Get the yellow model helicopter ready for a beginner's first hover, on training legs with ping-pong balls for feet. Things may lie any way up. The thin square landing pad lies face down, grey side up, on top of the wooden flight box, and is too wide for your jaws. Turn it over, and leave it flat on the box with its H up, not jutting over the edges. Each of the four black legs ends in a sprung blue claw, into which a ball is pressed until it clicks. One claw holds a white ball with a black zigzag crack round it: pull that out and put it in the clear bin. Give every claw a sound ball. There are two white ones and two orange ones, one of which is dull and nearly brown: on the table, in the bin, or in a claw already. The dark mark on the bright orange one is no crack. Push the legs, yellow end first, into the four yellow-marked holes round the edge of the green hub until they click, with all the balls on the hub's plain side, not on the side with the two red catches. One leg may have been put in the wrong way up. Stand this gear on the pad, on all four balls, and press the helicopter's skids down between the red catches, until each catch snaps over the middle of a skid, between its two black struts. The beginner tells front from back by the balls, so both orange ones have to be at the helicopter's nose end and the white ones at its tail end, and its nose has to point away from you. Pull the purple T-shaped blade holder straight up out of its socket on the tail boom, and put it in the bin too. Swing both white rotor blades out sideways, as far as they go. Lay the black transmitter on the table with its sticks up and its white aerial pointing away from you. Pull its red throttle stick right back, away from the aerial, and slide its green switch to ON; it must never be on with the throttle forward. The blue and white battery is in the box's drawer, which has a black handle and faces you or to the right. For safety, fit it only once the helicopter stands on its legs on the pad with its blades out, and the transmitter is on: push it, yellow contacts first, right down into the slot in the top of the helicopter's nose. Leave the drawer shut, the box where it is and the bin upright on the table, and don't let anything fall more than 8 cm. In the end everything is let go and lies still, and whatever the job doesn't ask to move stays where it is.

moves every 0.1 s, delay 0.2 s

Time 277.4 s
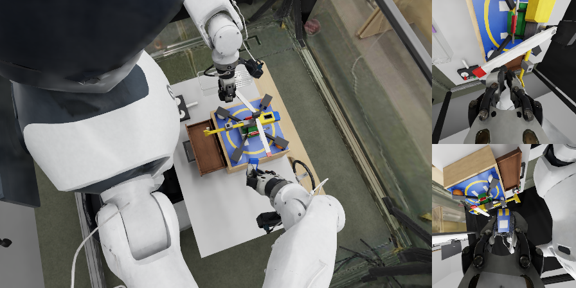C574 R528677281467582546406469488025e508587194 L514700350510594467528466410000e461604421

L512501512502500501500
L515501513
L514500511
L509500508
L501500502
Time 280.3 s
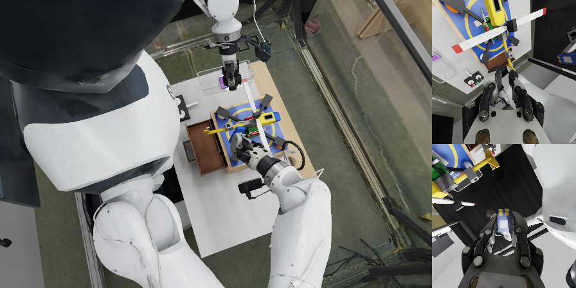C574 R514667306441539571424443467025e521602200 L515676346516582444489446417014e446598426

R484492528512499513490 L498481488492512491507
R490496516507499507490e507524506 L498481489492513491509
R496501504e500518497 L499480488492513491506
R502500501 L500480489492512491507
L500480488492512491505
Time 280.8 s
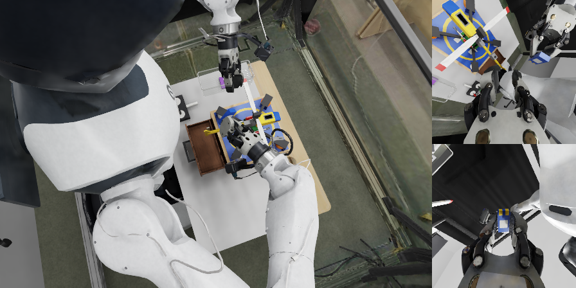C574 R508664316435518574434438457025e527612205 L514665339513568428461437433028e443600427

L500482489493511492507
L499485491494510493505
Re497510495 L499489493495508494500
Re496512494 L500492494496507495505
L500493495497506496500
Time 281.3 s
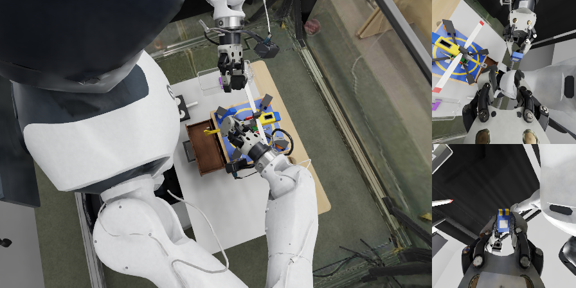C574 R508664316435518574434438457025e526614204 L513656333507557418441436451036e444601427

L501494496498504497500
L500495497498504497500
L500495497498504497500
Re496511495 L501495497498503497500
Re496512494 L501495496498503498500
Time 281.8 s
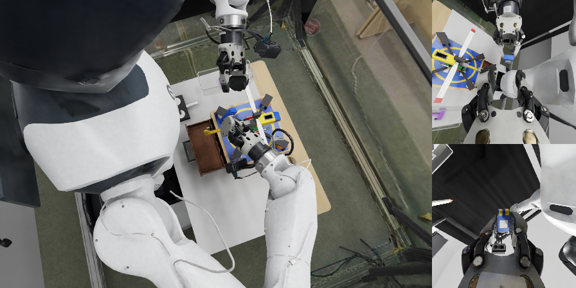C574 R508664316435517574434438457025e525617203 L512652331503552415434437459040e446601427

L500498498
Le501505501
Le500505501
hold
hold
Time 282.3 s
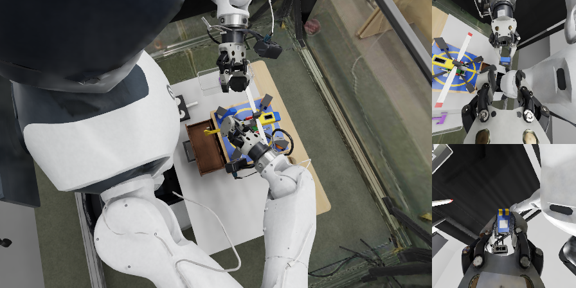C574 R508664316435517574434438457025e525619202 L512651330502550413432437462040e447602427

hold
hold
hold
hold
L501506491499502498500
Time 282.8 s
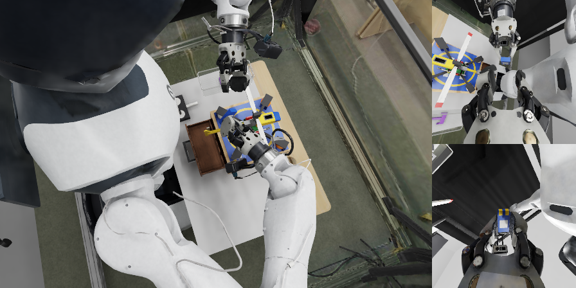C574 R508664316435517574434438457025e525619201 L512651330502550414432438462040e448603427

L501510483498504497500
L498508485498504498500
L499506488
L500506488
L498506487
L497503491
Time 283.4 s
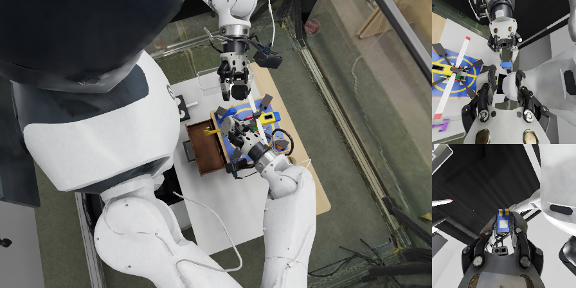C574 R508664316435517574434438457025e525619201 L513655324501549413428440466040e452604425

L497503493
L499503493
L498504492
L498504492
L498504491
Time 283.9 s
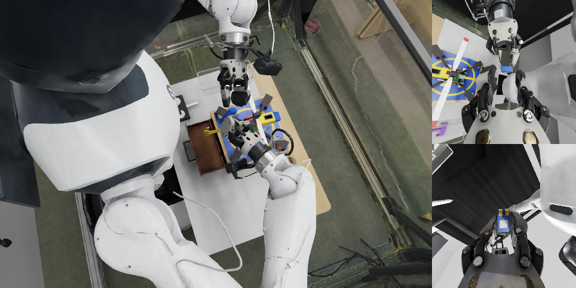C574 R508664316435517574434438457025e525619201 L513656321501549413428440466040e454605425

L498503492
L497502495500501501460
L498501498500501500460
L498501499500500500475
L498501499500500500476
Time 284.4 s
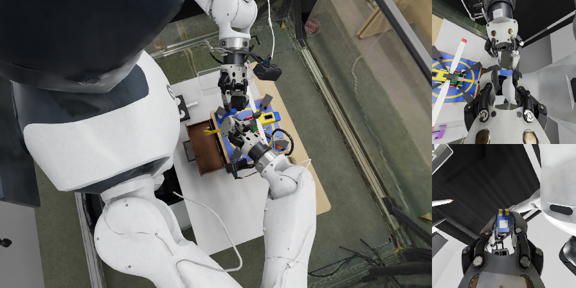C574 R509664316435517574434438458025e525619201 L513657319501549413428440466024e456605424

L499500499500500501476
L499500499500500501476
hold
hold
hold
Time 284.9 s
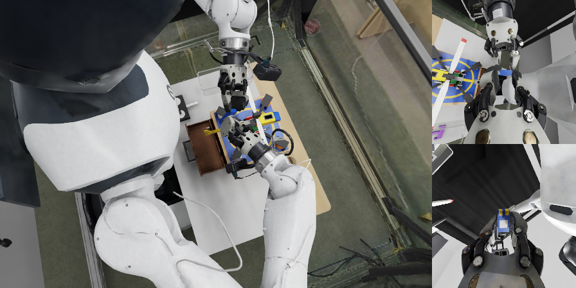C574 R508664316435517574434438457025e525619201 L513657319501549413428439466024e456605424

hold
R500499500500500500514
R500499500500500500514
R500500500500500500512
hold
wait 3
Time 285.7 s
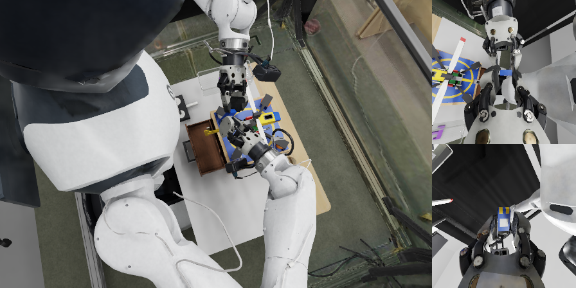C574 R509664316435517574434438457038e524620200 L513658318500549413428439466024e457605424

R509498489 L513504508502502495490
R519495478 L525508516505503491490
R523495478 L528509517505502492490
R516498485501503505500 L527507516504502492490
R510500489503504511500 L530509517505503492490
R507503491503504512500 L530509517505502493490
R504504495503505512500 L530512516505502492490e512510494
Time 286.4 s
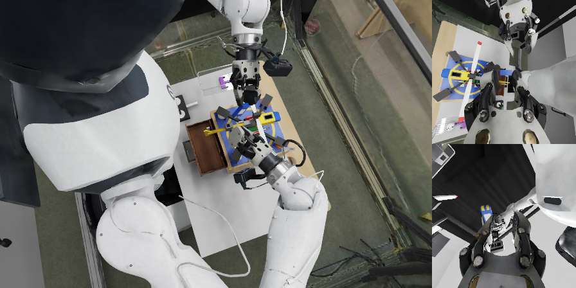C574 R515662307435512575438434457038e519626196 L525661326503555417418453466024e461606421

R501505497502505513500 L530514516505503491490e512513494
R499505498502504512500 L528514514505503492490
R499505499503504512500 L527518512505503491490
R499506499503505514500 L526523510506503490490
R498506499502504513500 L521522508505502492490
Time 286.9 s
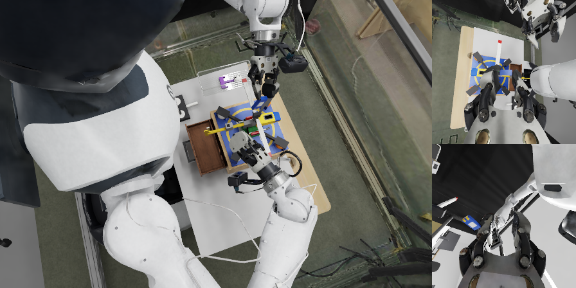C574 R516663306441495580450424458038e514636193 L540668334508563423410471468024e467609418

R498506499502504513500 L517524503505503491490
R498505499502504514500 L515530501506504489490
R498506499502503512500 L510527499504504492490e505521495
R498506500502503511500 L506528496504503493490e503521496
R498506500502504512500 L505532493504503491490
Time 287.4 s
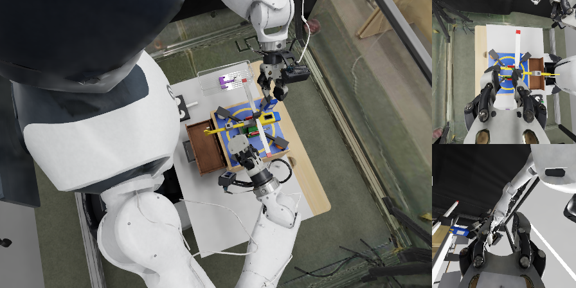C574 R515666305449479584466416458038e509643192 L549682337514569429405491472024e471616415

R498506499501504512500 L502533491504503492490
R498507499501505515492 L499519493502502497490
R497508498502506518492 L498505496
R494509498501506519495
R495509498501506519500
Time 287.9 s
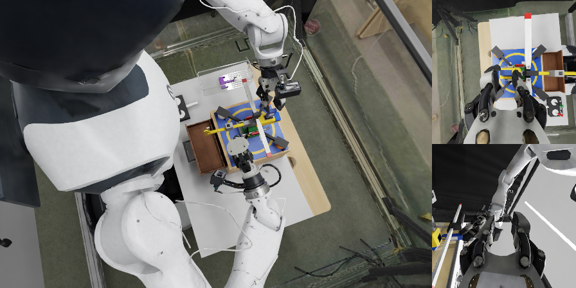C574 R515669304464466587484411458032e505648191 L550693334519571433403502475024e472623413

R495510497501505519500e483511496
R494511497501505519500e482512496
R494510498501506519500
R494511498500506519500
R494512497500505519500
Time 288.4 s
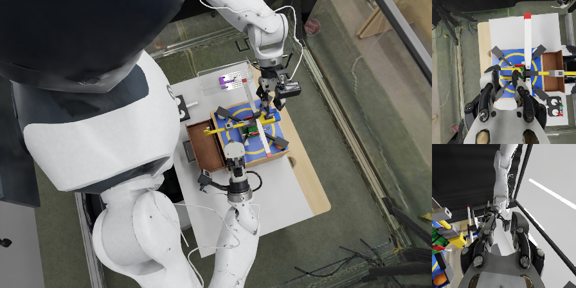C574 R513674303487456589510410457031e497652189 L550693335519571433403502475024e473622413

R493512497499505519500e480507495 Le502493500
R493512497499505519500e478507494 Le502493500
R494512496500506520500
R493513497500506520500
R492513497499505519500
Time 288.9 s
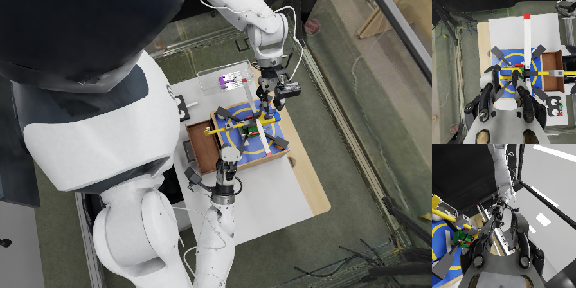C574 R511680301511456589535418455031e489654187 L550693334519571432403502475024e473621413

R491513497499504519492e481502495
R492514496499504519492e478502494
R492514495499505520495
R492514496499505520500
R491515496499505519500
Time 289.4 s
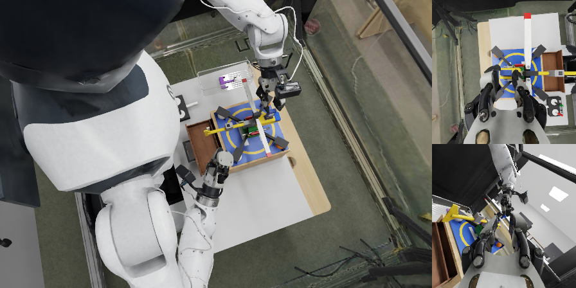C574 R507687299533466588558433453024e482655184 L550693335519571433403502475024e473621413

R490516495498504519500
R489516496498504520495e482497495 Le502493500
R490516495499504520495e480497495 Le502493499
R490516494499505520500
R490515495499504519500
